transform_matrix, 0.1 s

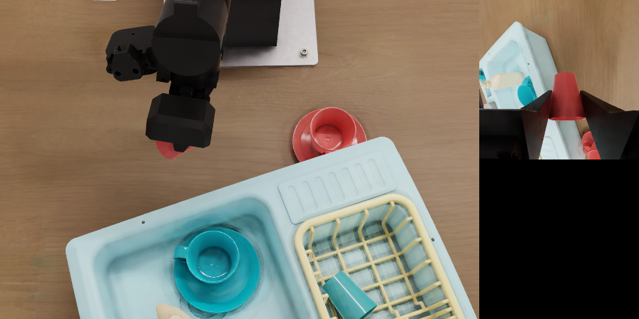R 257 -48 138, 45 -17 -87, -88 7 -47, 33. Camera 539 11 787, -36 1 -93, 2 100 0
matrix: -0.141 -0.880 0.454 0.257 -0.983 0.069 -0.171 -0.048 0.119 -0.470 -0.874 0.138; gripper: 0.033

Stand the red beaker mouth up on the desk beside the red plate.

matrix: -0.302 -0.847 0.436 0.249 -0.946 0.323 -0.029 -0.031 -0.117 -0.422 -0.899 0.106; gripper: 0.000
